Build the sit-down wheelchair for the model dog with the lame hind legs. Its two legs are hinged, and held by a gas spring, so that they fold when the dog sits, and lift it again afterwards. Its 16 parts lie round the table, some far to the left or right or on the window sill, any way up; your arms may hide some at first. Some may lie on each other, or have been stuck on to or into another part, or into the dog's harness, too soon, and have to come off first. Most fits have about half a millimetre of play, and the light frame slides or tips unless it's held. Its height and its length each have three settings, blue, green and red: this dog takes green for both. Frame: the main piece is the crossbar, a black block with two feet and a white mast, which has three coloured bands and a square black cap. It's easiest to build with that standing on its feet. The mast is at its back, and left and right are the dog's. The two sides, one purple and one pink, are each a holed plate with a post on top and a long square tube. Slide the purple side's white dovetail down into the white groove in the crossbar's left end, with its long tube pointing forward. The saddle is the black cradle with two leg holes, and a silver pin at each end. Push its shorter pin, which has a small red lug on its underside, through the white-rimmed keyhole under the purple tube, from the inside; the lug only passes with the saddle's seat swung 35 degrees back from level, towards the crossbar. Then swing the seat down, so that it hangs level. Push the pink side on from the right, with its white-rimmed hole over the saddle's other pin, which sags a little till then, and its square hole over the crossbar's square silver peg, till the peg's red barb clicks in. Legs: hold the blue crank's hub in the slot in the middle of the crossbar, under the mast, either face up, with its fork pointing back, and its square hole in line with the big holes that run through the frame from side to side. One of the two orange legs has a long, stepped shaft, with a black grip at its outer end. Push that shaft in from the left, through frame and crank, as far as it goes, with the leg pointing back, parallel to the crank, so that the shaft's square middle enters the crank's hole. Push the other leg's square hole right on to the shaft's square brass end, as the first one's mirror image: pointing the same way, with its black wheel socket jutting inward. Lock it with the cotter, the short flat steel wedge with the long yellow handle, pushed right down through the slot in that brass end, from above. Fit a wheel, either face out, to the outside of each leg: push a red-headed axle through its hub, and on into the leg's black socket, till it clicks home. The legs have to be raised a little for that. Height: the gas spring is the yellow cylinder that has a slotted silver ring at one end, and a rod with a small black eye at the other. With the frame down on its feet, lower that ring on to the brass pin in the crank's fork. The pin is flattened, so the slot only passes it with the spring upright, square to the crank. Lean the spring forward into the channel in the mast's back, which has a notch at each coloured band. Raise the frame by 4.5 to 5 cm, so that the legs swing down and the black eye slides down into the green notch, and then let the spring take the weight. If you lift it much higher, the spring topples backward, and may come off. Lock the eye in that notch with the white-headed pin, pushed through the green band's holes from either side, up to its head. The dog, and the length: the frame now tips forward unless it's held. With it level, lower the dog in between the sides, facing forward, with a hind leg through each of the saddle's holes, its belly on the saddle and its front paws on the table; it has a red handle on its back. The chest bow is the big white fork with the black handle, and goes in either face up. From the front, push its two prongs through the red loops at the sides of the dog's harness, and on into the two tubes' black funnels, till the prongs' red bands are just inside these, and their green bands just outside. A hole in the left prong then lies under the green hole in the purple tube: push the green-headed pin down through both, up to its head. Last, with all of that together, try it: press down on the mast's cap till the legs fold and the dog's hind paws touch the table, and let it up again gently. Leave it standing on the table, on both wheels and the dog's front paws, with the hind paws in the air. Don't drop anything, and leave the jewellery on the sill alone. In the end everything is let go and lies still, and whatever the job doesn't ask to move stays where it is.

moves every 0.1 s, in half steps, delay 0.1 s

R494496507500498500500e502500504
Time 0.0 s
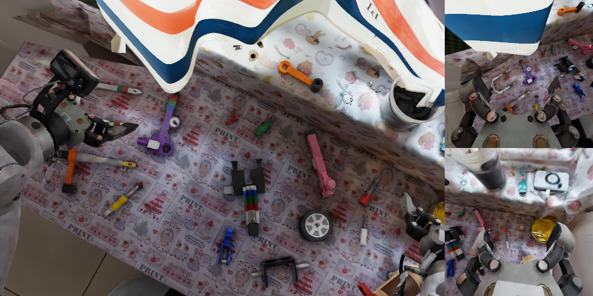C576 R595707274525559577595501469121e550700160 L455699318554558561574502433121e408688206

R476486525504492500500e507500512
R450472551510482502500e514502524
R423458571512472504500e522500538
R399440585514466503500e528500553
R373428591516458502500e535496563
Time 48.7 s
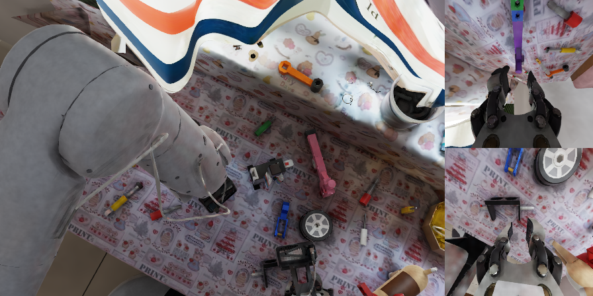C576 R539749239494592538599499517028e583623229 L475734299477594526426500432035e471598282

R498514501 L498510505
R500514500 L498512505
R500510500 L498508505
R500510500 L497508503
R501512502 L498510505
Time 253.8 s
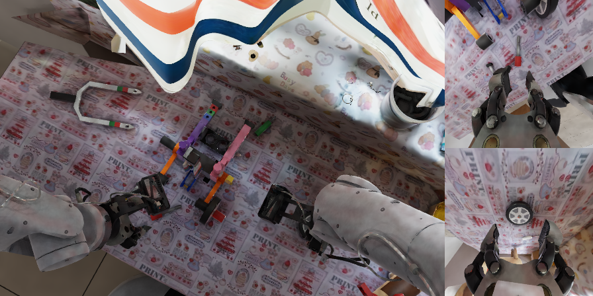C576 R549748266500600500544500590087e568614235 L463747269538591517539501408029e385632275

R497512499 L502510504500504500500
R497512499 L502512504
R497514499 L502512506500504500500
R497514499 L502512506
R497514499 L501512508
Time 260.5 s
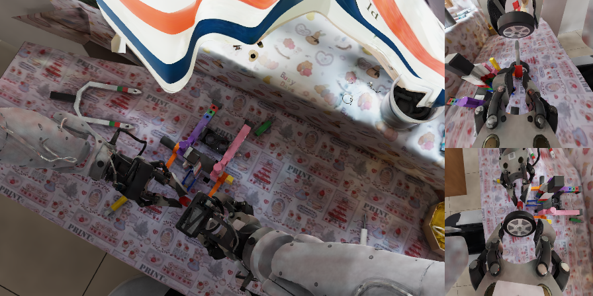C576 R494722269443571541556497583066e579616230 L484736277589522461456523413015e406647286

L504498498
L504498498
L504498498
L504498498
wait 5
L503498497
L506496493501500502490
L505494496
L503492497
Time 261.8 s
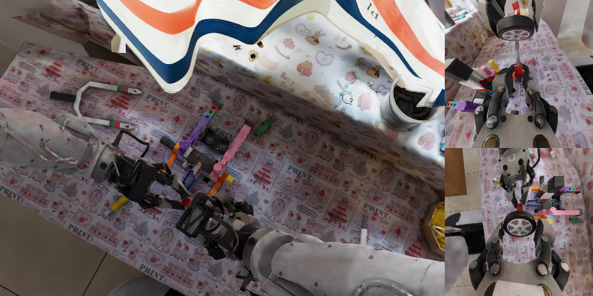C576 R494722269443571541556497583066e579616230 L485735276589522461456523413015e406647287

L503494497
L503494497
L501494497
L500494496
L502494495
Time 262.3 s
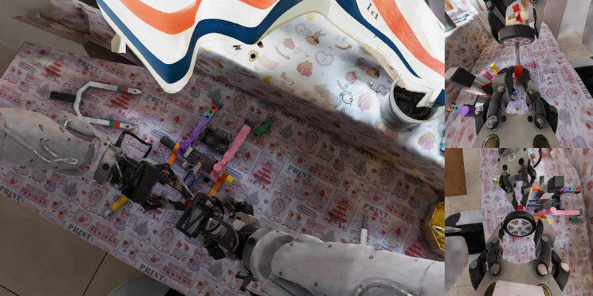C576 R493722269443571541556497583066e579616230 L487733275589522461456524413015e405645287

L503492497
L503492497
L502492495
L503494497
L501494497
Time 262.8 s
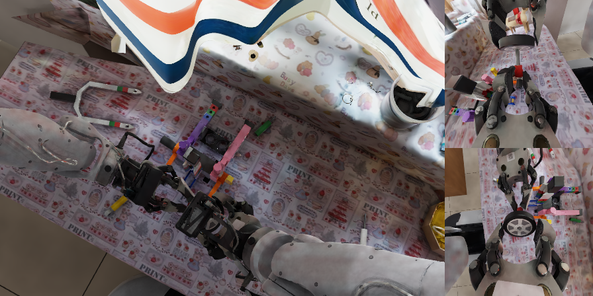C576 R493722269443571541556497583066e579616230 L489731274589522461456524413015e404644287

L503494497
L502492495
L501494497
L501496497
L503494497
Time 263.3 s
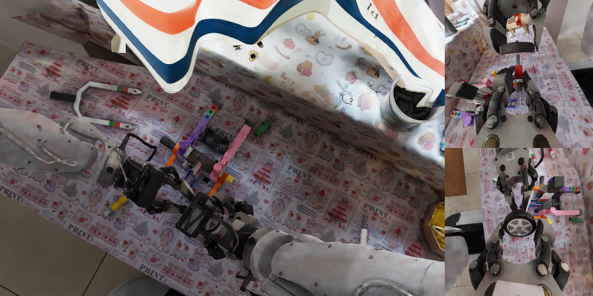C576 R493722269443571541556497583066e579616230 L490729273589522461456524413015e404643287

L505492496
L501494497
hold
hold
hold
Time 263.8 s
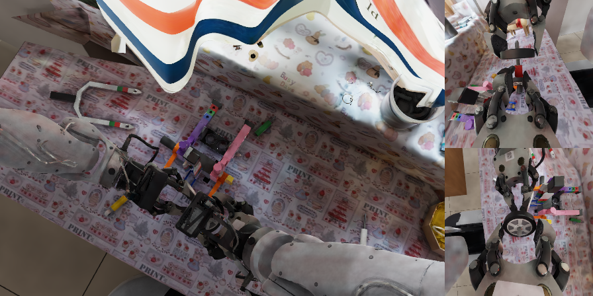C576 R493722269443571541556497583066e579616230 L491728272589522461456523413015e403642287

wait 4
R500502500500500500516
R500502500500500500516
R502502499500500500513
hold
R513482490
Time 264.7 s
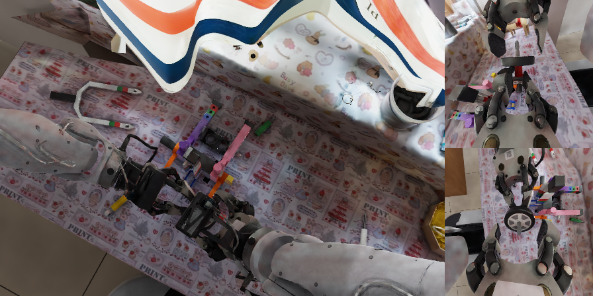C576 R494722269443571541556497583080e579615230 L490728272589522461456523413014e403641287

R527464480
R524474490500500496500 L479506517506502510490
R513492501500502494500 L454514536512504519490
R505502502499502492500 L444514549515504520490
L464510534510502513490
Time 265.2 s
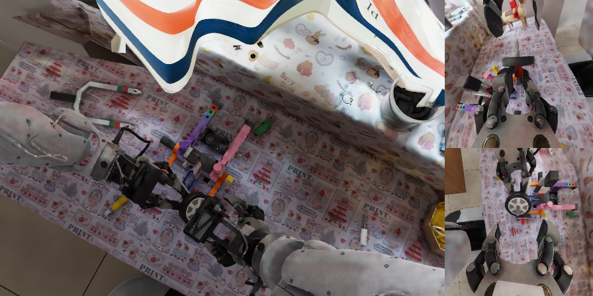C576 R498719267446574540557496582080e581612228 L483730277585534460451524416014e400638286

R506522500497500493460 L463510537510502513490
R516548498491500489460 L451516540511504517490
R520562496488500488463 L442518552515504520490
R512542497492500492481 L463510535510502513490
R513544501490500491492 L465510536512502512490
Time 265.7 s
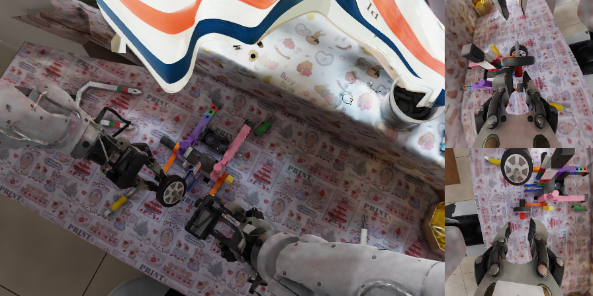C576 R501728266452580536556497583032e577614231 L473733286579548461445525420014e397633285

R519558503484500487500 L451516540512504519490
R524568505483502485500 L441516550515504520490
R512544504490500491500 L464508534509502511490
R503516501 L464512534512500514490
L454516536517500521490
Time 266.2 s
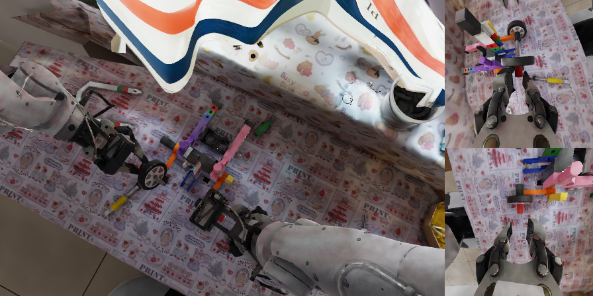C576 R505740267460587527557500582030e573619234 L463736294570561463440524424014e395629284

L459510532516498517490e476490484
L471508525517492515490e466490475
L477510523519488516490
L488504512513492510490
L493504509515490511490
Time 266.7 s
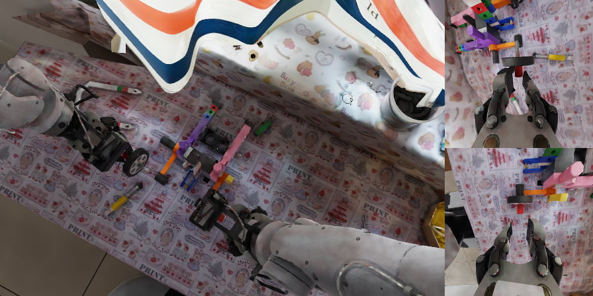C576 R505740267460587527556501583030e573619234 L454740301561576477440526425014e389626279

L487512510524484516490
L494512500514490507490
L501510497503496501490
L500514500
L497514503
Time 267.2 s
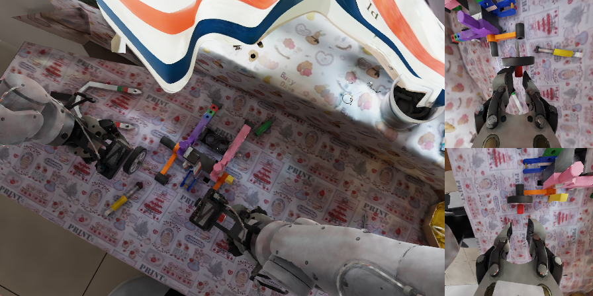C576 R505740267460587527556501583030e573619234 L452743302556582491444530423014e385626276

L496514502503498501490
L498514501
L499512498
L498506501
hold
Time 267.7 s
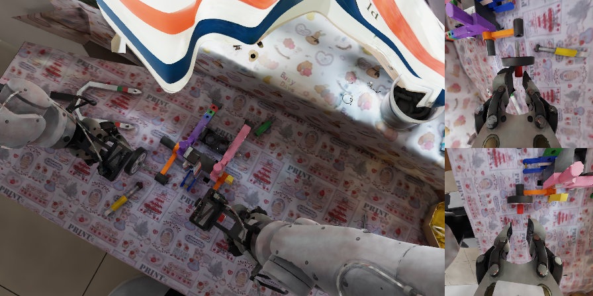C576 R505740267460587527556501583030e573619234 L452745302556582492444531423014e386626277

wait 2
R499506503
R495510504
R493512503
R493512503
R494512502
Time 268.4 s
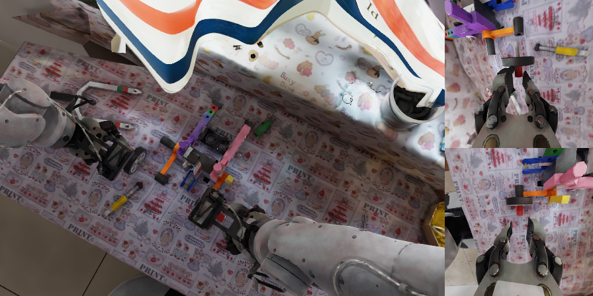C576 R504742268460587527556500583030e572621235 L452745303556582492444531423014e386626277

R494512502
R493512503
R493510503501500502500
R494510502
R494512502
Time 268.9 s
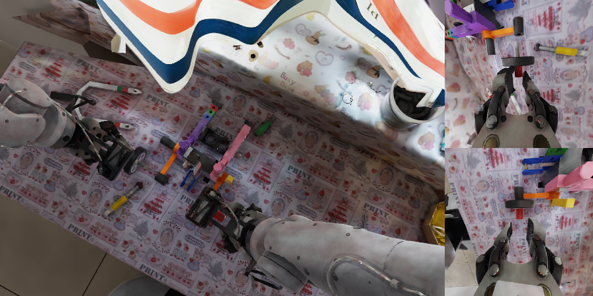C576 R503744269459587527557501582030e571624235 L452745303556582492444531423014e386626277

R493510503
R493510503
R493512503
R494512502
R494510502
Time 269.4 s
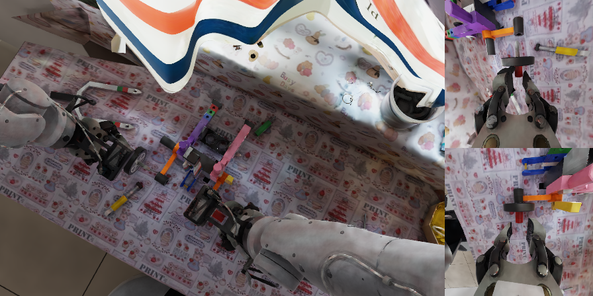C576 R502747269459587527557501582030e569626236 L452745303556582492444531423014e386626277

R493512503
R493510503
R496506500501500502470
R498502501500500500470
R500500500500500500483
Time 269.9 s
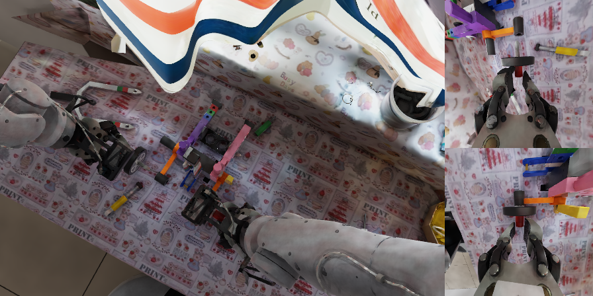C576 R501749270459587527557501582015e568628236 L452745303556582492444531423014e386626277

R500500500500500500486
R502500499500500500486
R502500499500500500486
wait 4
R500496500
R500490500
R501484502
R499482503
R497488503
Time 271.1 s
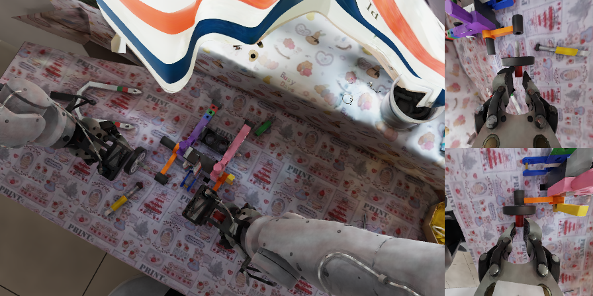C576 R501747270459587527557501582015e569627236 L452745303556582492444531423014e386626277

R497494503
R497496503
R497496503
R497496503
hold
hold
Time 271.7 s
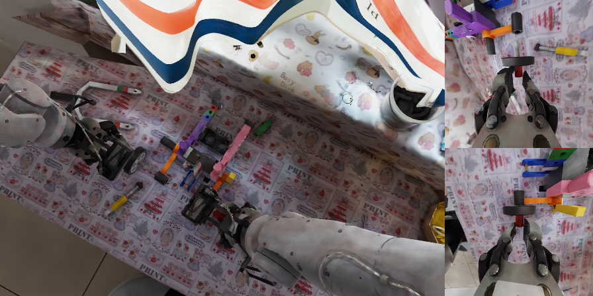C576 R501746270459587527557501582015e569626236 L452745303556582492444531423014e386627277

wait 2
L503502497501500502490
L508504494
L513504490
L508502492
L508500494
L510500494
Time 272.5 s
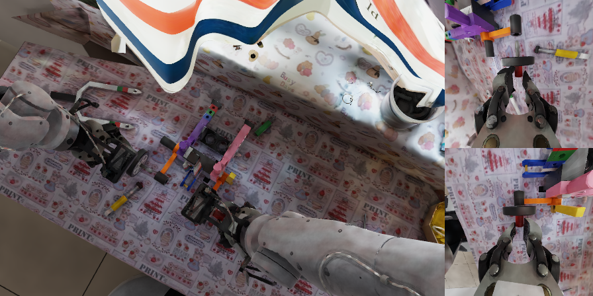C576 R501746270459587527557501582015e569626236 L453746302555583493444530423014e387627278

L510500494
L510500494
L512500493
L514498492
L512498493
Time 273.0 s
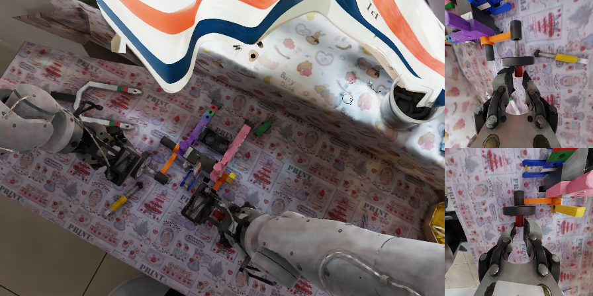C576 R501746270459587527557501582015e569626236 L455746300555583492444530423014e387627278

L512498493
L512498493
L514498492
L513498490
L512498493
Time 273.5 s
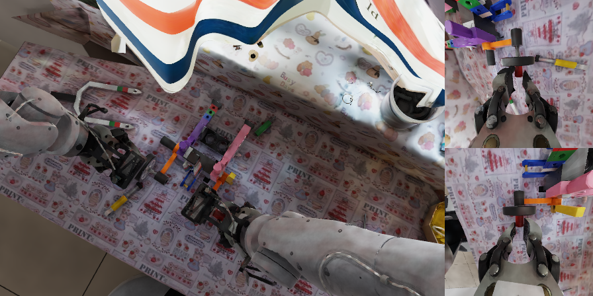C576 R501746270459587527557501582015e569626236 L457746299555583493444530423014e388627279

L512500493
L514500492
L514498492
L514498492
L512498493
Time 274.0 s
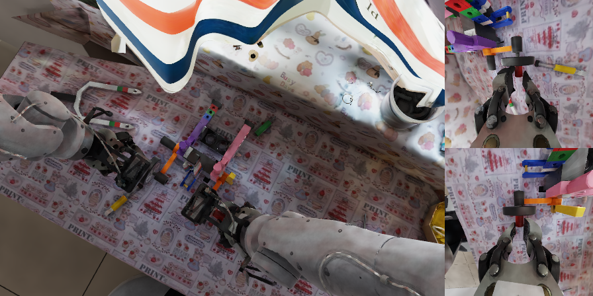C576 R501746270459587527557501582015e569626236 L459747297555583492444530423014e389627279

L512498493
L512498493
L514498492
L511498491
L510498494
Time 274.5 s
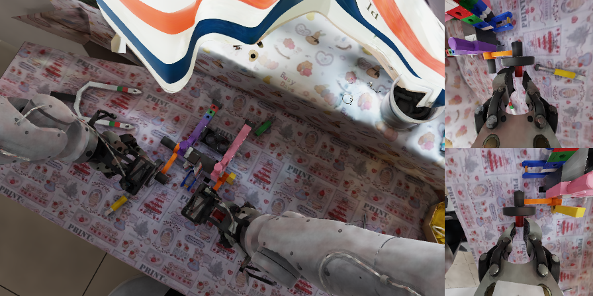C576 R501746270459587527557501582015e569626236 L461747296555583493444530423014e389627280

L508498494
L503496497
L500496500
L498498501
hold
hold
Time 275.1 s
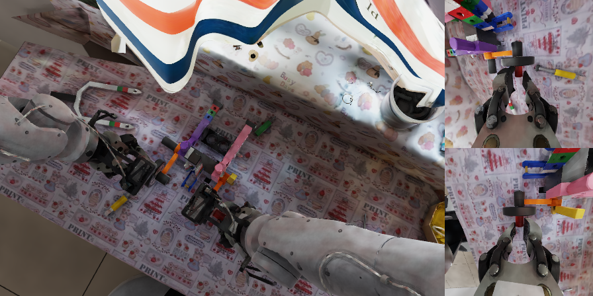C576 R501746270459587527557501582015e569626236 L461746296555583493444531423014e389627280

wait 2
R505500496500502500490 L508498499501502502490
R510500492500506500490 L514498498502506499490
R516502487500508500490 L525498498503510497490
R517502484500508500490 L530498499503510497490
R521502483500510500490 L534498499505510496490
